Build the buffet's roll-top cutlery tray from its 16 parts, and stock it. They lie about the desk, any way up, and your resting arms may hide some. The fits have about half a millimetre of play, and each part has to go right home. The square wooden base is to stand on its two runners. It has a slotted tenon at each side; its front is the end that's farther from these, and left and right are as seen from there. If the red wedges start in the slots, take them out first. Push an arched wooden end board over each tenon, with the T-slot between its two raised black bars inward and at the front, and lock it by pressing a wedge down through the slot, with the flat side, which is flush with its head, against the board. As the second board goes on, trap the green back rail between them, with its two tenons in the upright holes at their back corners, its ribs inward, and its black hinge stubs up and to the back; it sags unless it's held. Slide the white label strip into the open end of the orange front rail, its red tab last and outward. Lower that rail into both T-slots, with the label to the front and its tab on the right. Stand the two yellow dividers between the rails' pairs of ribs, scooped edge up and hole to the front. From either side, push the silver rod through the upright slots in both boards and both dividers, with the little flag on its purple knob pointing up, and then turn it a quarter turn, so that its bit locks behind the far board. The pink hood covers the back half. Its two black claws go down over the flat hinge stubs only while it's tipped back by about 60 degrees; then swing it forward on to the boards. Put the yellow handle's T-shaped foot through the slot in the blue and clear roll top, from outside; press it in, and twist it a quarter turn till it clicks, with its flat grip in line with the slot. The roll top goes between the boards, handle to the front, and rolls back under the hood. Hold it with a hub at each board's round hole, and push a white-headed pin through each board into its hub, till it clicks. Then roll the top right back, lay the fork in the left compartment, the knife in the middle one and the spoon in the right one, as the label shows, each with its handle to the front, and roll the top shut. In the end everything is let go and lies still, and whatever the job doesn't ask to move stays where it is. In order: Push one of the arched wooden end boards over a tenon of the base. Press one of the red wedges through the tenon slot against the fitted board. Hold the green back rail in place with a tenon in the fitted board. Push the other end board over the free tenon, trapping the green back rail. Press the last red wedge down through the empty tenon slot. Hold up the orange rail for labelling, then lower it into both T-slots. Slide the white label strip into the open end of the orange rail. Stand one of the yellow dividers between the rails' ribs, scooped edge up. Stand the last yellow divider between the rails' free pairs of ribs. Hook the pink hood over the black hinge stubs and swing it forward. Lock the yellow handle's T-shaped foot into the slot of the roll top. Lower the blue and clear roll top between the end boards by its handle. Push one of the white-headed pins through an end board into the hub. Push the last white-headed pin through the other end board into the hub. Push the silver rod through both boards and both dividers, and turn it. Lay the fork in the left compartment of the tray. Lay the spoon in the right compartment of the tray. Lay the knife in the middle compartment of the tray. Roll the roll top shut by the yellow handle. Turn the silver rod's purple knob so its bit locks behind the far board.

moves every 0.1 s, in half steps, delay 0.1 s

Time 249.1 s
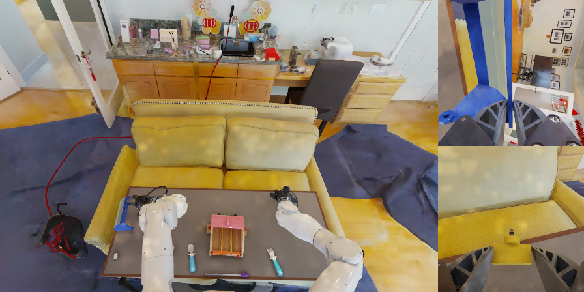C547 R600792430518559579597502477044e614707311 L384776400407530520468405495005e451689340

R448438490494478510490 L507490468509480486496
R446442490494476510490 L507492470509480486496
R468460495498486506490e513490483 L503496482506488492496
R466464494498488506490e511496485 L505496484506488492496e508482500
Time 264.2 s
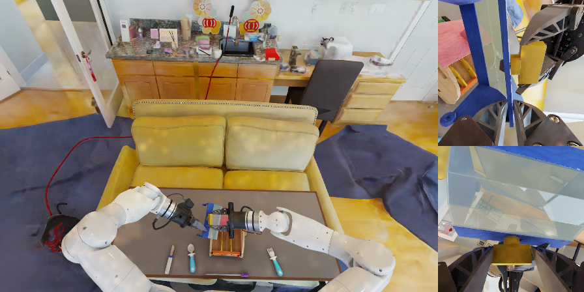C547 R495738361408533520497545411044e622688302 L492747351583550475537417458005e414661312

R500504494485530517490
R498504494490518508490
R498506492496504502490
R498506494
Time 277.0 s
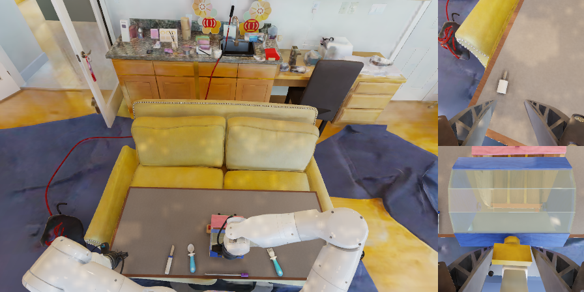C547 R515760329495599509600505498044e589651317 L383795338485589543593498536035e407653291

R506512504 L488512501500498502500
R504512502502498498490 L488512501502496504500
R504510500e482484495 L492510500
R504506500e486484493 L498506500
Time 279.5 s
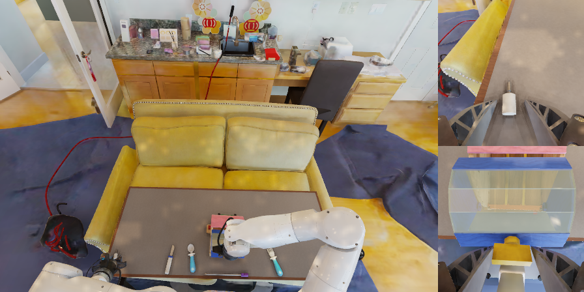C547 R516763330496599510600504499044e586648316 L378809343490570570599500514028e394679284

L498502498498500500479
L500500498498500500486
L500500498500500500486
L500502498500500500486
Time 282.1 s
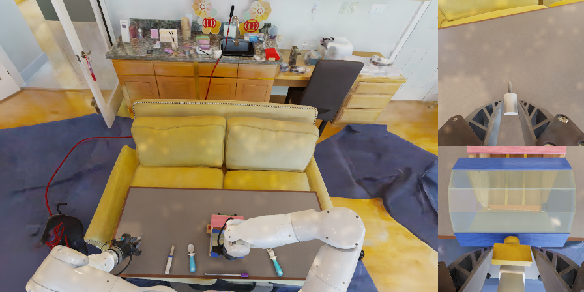C547 R516763330496599510600504499044e586648316 L406797361528569567593500462015e398670292

L559502521500530500490
L549498522500524500490
L547498520500522500490e505506520
L561500517500530500490
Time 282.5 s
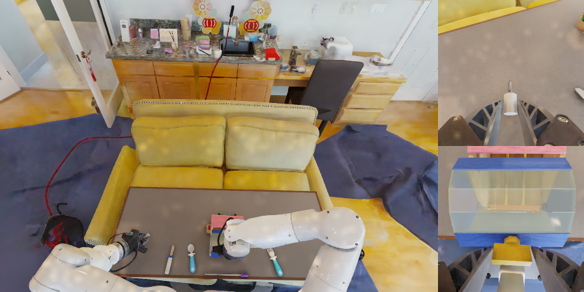C547 R516763330496599510600504499044e586648316 L416797365539569561584499446015e398672294

L549500516500524502490
L549498516500524502490
L563500513498530500490
L551498514500524500490
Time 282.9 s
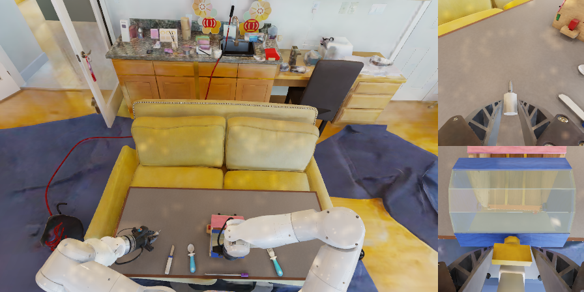C547 R516763330496599510600504499044e586648316 L428797367550570551572499431015e400673298

L551498514500524502490
L562500509498530502490
L552498510500524500490
L552498508500524500490
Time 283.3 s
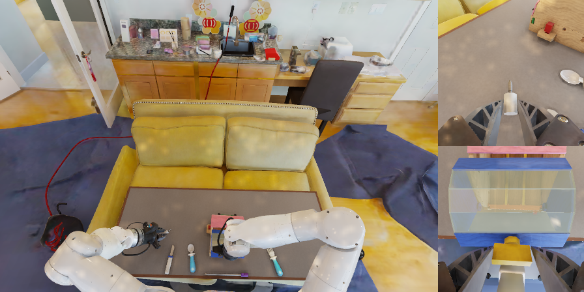C547 R516763330496599510600504499044e586648316 L440797369558570541558499419015e402674303

L562500505500530502490
L554498508500524500490
L554500506500524500490
L562500503500528502490
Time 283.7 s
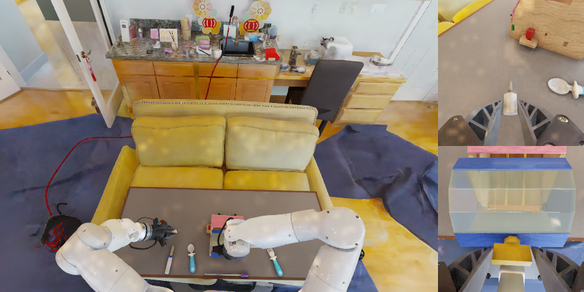C547 R516763330496599510600504499044e586648316 L451797369564571529543498410015e406675310

L556496505502524500490
L556498501500524500490
L564502499500530502490
L558498503502526500490e521510525
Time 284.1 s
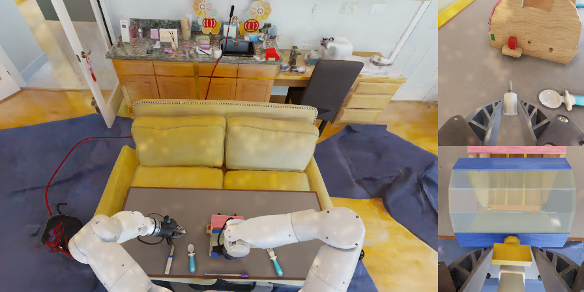C547 R516763330496599510600504499044e586648316 L463796370568571517525499403015e411676317

L556500501502524500490e519514523
L558502499502524500490
L560502501502524500490
L546510500500516500490
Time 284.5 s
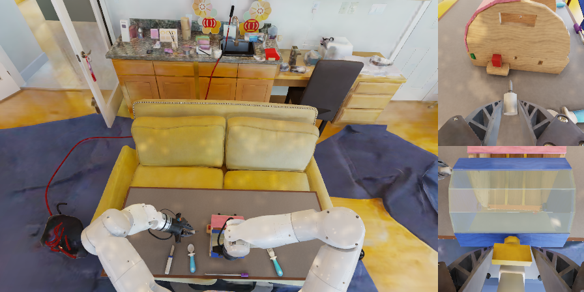C547 R516763330496599510600504499044e586648316 L475796369570571505507500400015e417678323

L536516500500510500490
L528516499500508500490
L522512501502506500490
L518510503
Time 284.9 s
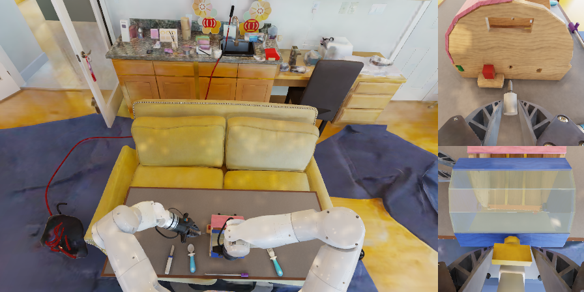C547 R516763330496599510600504499044e586648316 L482799369571571500500500400015e422680327

L516508501500504500490
L514508499
L514508501500504500490e502512504
L514508501
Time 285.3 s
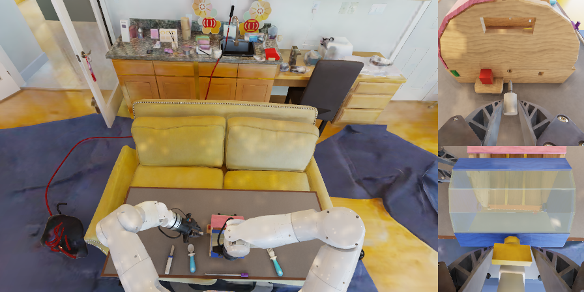C547 R516763330496599510600504499044e586648316 L485801369570571498497500400015e424681329

L510506502
L504504502
hold
hold
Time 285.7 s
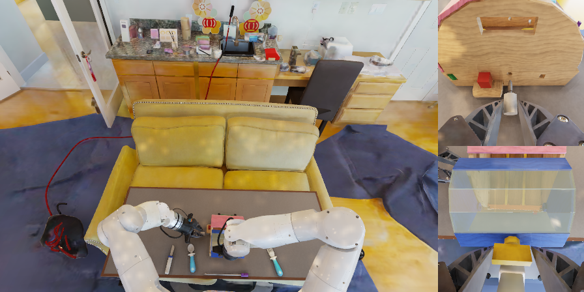C547 R516763330496599510600504499044e586648316 L486801369571571497496500400015e424683329

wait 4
R504498500504498498490
R508494500508496498490
R504500506506498500490
R501508514e486486495
R501510514e482484495
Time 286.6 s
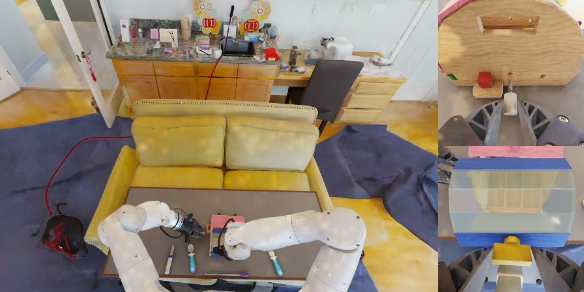C547 R517763330496599513600504501044e585646315 L486802369571571497496500400015e424683329

R505506512
R500506510
R500506510
R502504506e486486493
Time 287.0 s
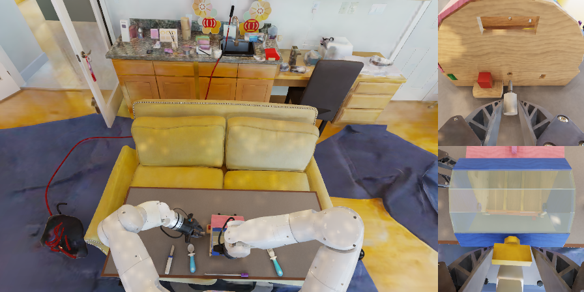C547 R517764332496599514600504500044e583645314 L486802369571571497496500400015e424683329

R504502502e485482489
R506498504
R506500500
R502502502500502498490
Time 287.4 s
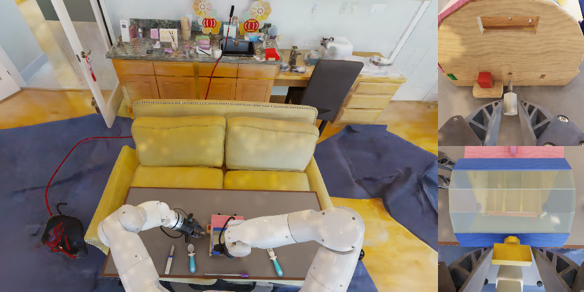C547 R517765333496599514600504500044e581642313 L486802369571571497496500400015e424683329

R496504506500504496490e470488499
R496504508500504496490e466486500
R496502508500502496490
R498502506500504496490
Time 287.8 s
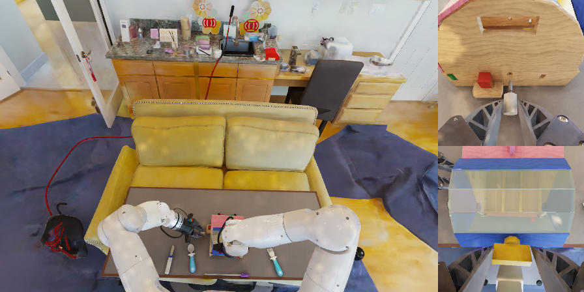C547 R517765333499599513600501498044e577641313 L486802369571571497496500400015e424683329

R498502506
R498508502
R498514500
R498512498
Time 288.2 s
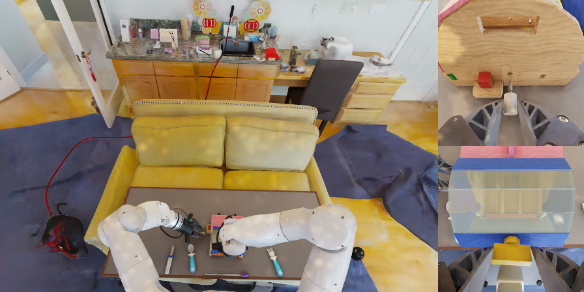C547 R516766334500599514600500497044e575641314 L486802369571571497496500400015e424683329

R500512500e484496501
R500514500e480496501
R502510502
R500504502
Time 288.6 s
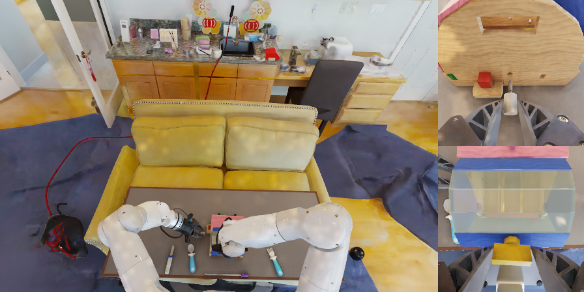C547 R516769334500599513600500497044e572641314 L486802369571571497496500400015e424683329

hold
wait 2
R500510502
R500518502502502500490
R500522504
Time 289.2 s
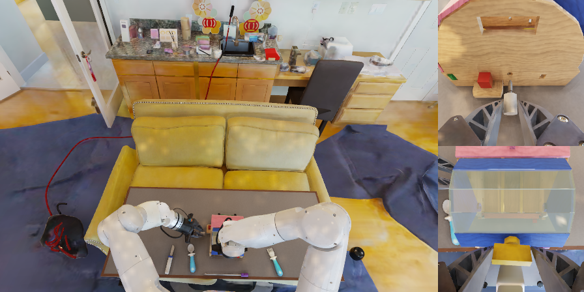C547 R516770334500599514600500496044e571642315 L486802369571571497496500400015e424683329

R500524502502500498490
R500522510e476502505
R501518518e478500503
R503516524
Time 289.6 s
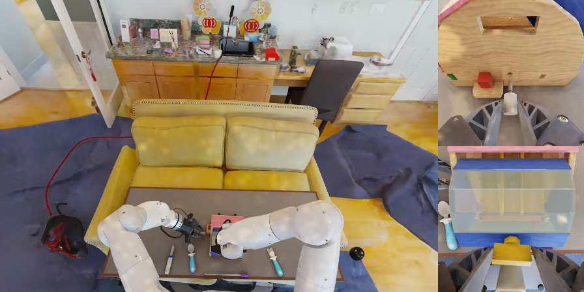C547 R516775336501599515600499496044e568643317 L486802369571571497496500400015e424683329

R501516526
R501514526
R501510532
R502510534e480498501
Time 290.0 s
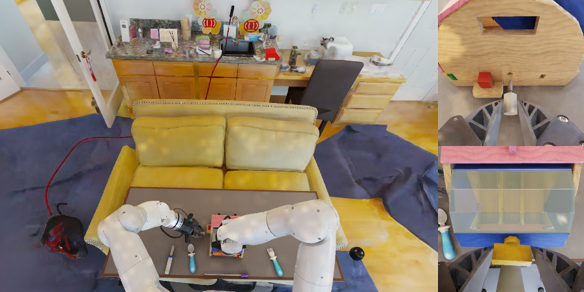C547 R516777341501599515600499496044e565645318 L486802369571571497496500400015e424683329

R501510532e476496499
R503504524
R503500520
R501502518
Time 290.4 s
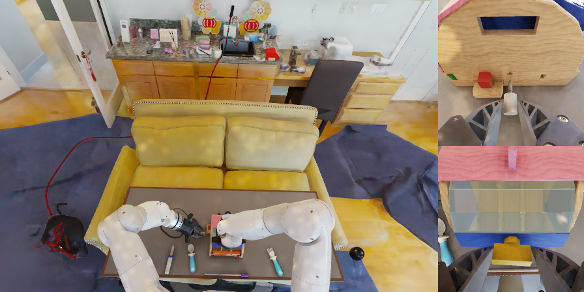C547 R516779346501599515600499496044e562645319 L486802369571571497496500400015e424683329

R501502514e484494495
R501502512e480492493
R503500516
R503500518
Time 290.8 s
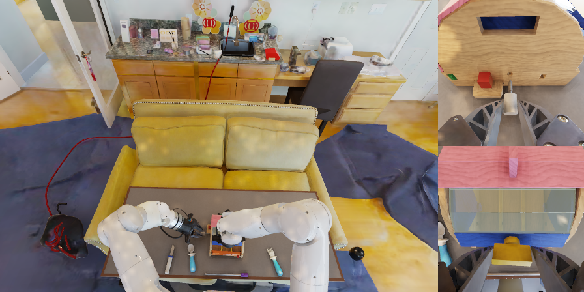C547 R517780349501599515600499496044e560645319 L486802369571571497496500400015e424683329

R501500514
R500502510
R500502510e482494495
R500502508e480492493
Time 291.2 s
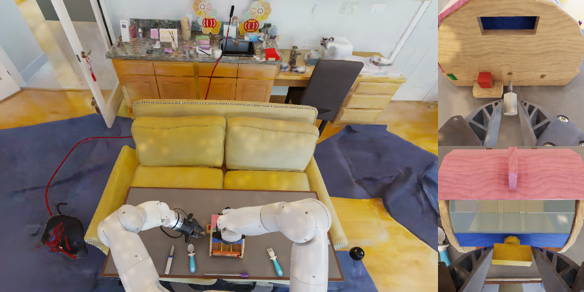C547 R517780351501599515600500496044e560645319 L486802369571571497496500400015e424683329

R502498508
R502498504
hold
hold
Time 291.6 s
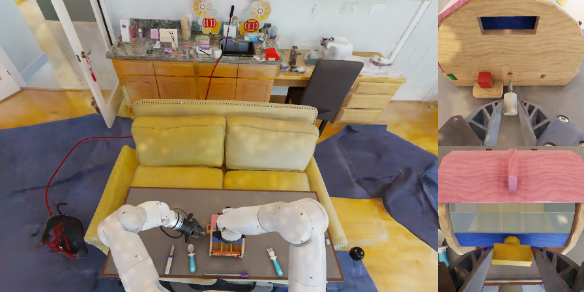C547 R517780352501599515600499496044e557644318 L486802369571571497496500400015e424683329

R500496502 L504500500500502498490
R500494502 L506498500
L510496500502500496490
L510496502
L510498498
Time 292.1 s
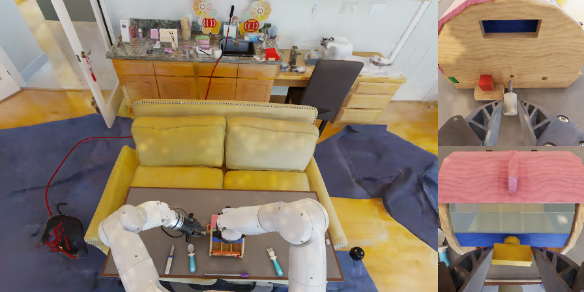C547 R517780352501599515600499496044e557644318 L488801370572570498496501400015e424683329

Re488492493 L510500498
Re484492491 L512500495
L510500496
L510500498
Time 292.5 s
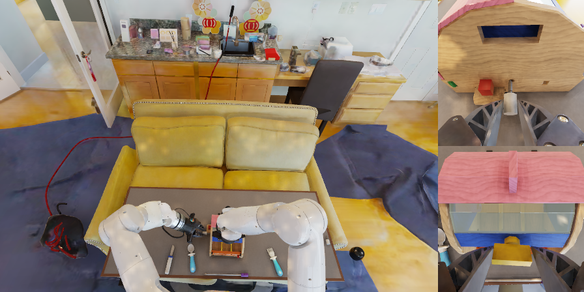C547 R517779352501599515600499496044e556643317 L489801370572570498496501400015e425683330

L512498497
L514498497
L514498497
L516500497
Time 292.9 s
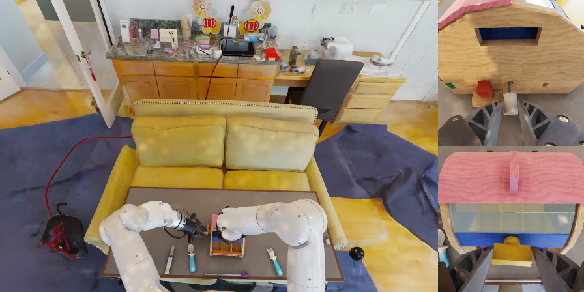C547 R517779352501599515600499496044e555643317 L490801370572570498496501400015e425683330

L518500497
Re488494495 L520500495
Re486494493 L520500495
L514500495
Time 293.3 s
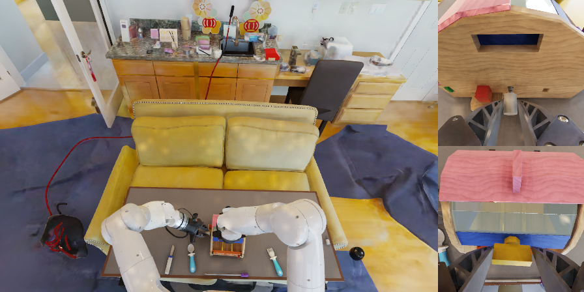C547 R517779352502599515600499496044e554642316 L493801370572570498496501400015e426683331

L514500495
L510500496
L506500496
L504500496
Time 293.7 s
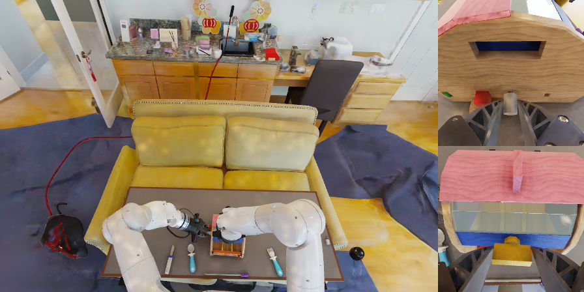C547 R517779352502599515600499496044e553642316 L495801370572570498496501400015e427683331

L504500496
L502500496
L502500496
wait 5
L500500498
L500500500
R500496508490500500490
R501490516480500501490
R505486528472502501490
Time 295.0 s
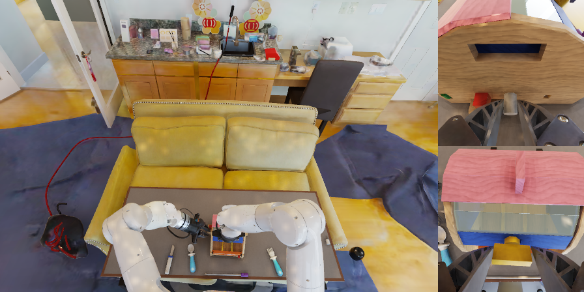C547 R516779353501599510600499497044e554643317 L495801369572569498496501400015e427683331

R505488530468502501490
R506488536468502503490 L498502502
R506490534466502504490 L498502504
R506494534470502501490 L498502504
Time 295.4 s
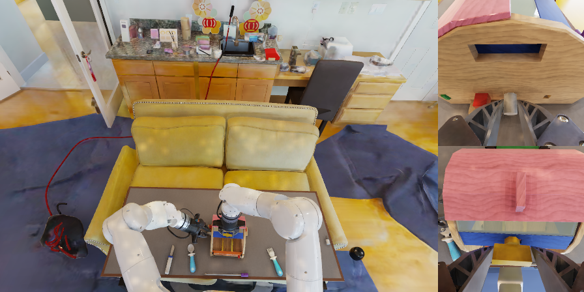C547 R517776358499599486600501497044e556651323 L495801369572569497496501400015e427683331

R505496530476502501490 L496502504
R503500518488500501490 L496500504
R502502510e510518510 L496500504
Re512508505 L496502502
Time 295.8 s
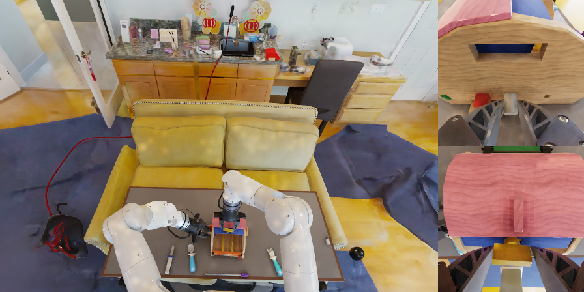C547 R517775363498596473600501496044e555660329 L496801369572569497495501400015e427683331

L496502502
R502502498500500500514 L496500502
R502502498500502500513 L496500502
R502500498498500500510 L496502502
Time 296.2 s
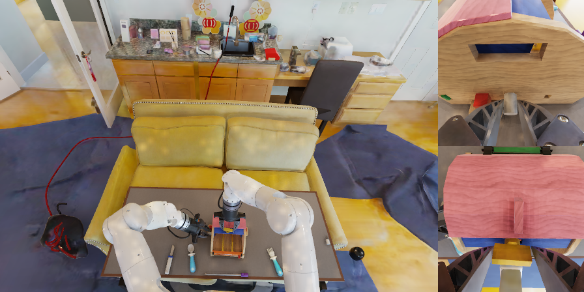C547 R517775363498596473600501496050e556661329 L496801369572569497496501400015e427683331

R504500496 L496500502
R504502496 L496500502
R504504492 L496500502
R506492496 L496500502
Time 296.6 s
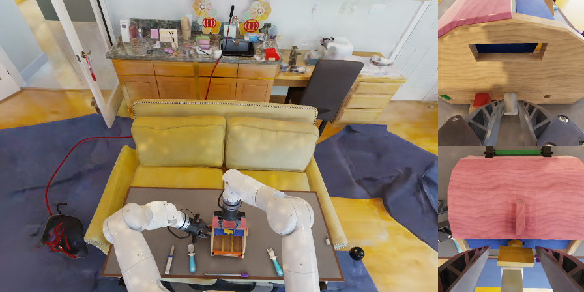C547 R517774364497596473600502496055e556661329 L496801369572569497496501400015e427683331

R504480502 L496500502
R502472510 L496500502
R503472512e522502503 L496500502
R502478510e528508505
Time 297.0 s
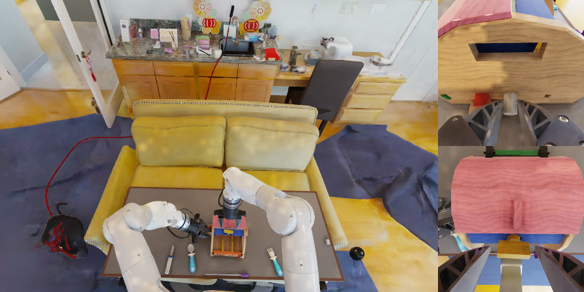C547 R518770364498596472600501496055e557660329 L495801369572569497496501400015e427683331

R498484508
R498486504
R500486504
R502484506e522510505
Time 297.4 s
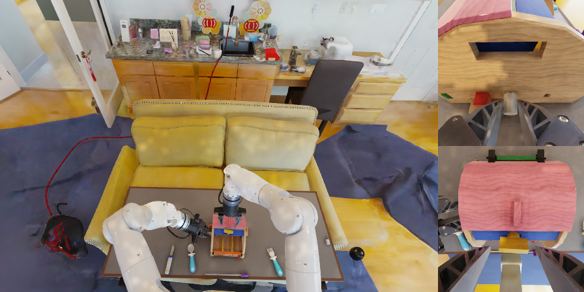C547 R517767365498596472600501496055e560661329 L495801369572569497496501400015e427683331

R502484508e526514507
R498492504
hold
hold
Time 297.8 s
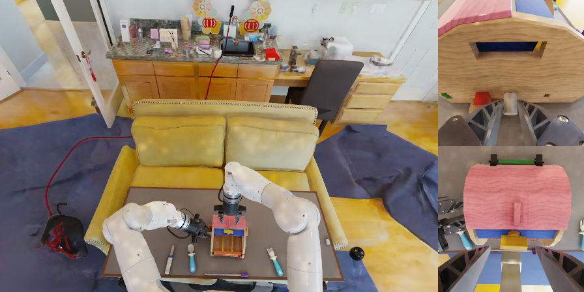C547 R517765366498596473600501496055e563662330 L495801369572569497496501400015e427683331

hold
hold
R526500497500518498481
R550500496500534498481
R562500497500538498488
